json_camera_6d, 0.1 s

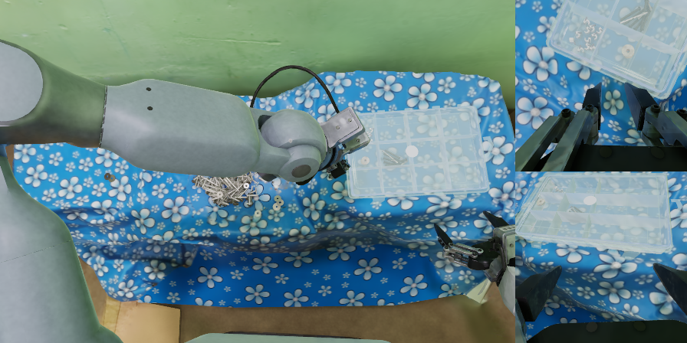R 402 93 742, -15 -55 82, 97 -24 2, 101. L 178 -29 786, 44 3 90, 44 87 -24, 26. Camera 873, -9 -31 -95
{"right": {"position": [0.402, 0.093, 0.742], "rotation": [-0.185, -0.800, -0.571, 0.971, -0.238, 0.019], "gripper": 0.101}, "left": {"position": [0.178, -0.029, 0.786], "rotation": [0.785, -0.499, -0.368, 0.439, 0.866, -0.239], "gripper": 0.026}}

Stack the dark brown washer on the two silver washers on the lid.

{"right": {"position": [0.402, 0.093, 0.742], "rotation": [-0.185, -0.800, -0.571, 0.971, -0.238, 0.019], "gripper": 0.101}, "left": {"position": [0.142, -0.029, 0.785], "rotation": [0.802, -0.468, -0.373, 0.406, 0.883, -0.236], "gripper": 0.027}}
